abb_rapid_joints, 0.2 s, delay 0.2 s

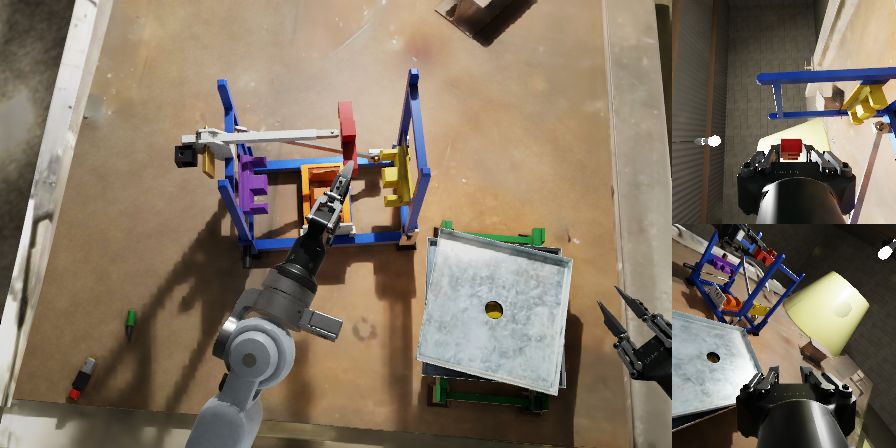R joints -91 -29 -14 120 21 37 45, 388 -331 223, 82 49 -30, 55 -53 64, 31. L joints -100 80 162 -122 84 -1 19, 535 69 278, 94 -35 0, 0 2 -100, 32. Camera 156 56 1149, 32 3 -95, 8 -100 0
T_ROB_R: MoveAbsJ [-91.4,-29.3,-14.0,119.9,20.8,36.9,45.0], vmax, fine, tool0;
T_ROB_R: g_MoveTo 31.0;
T_ROB_L: MoveAbsJ [-99.6,79.8,162.2,-122.1,84.2,-1.0,18.7], vmax, fine, tool0;
T_ROB_L: g_MoveTo 31.8;

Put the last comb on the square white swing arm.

T_ROB_R: g_MoveTo 30.9;
T_ROB_L: MoveAbsJ [-99.0,78.8,160.8,-122.6,82.7,-1.6,18.5], vmax, fine, tool0;
T_ROB_L: g_MoveTo 0.0;
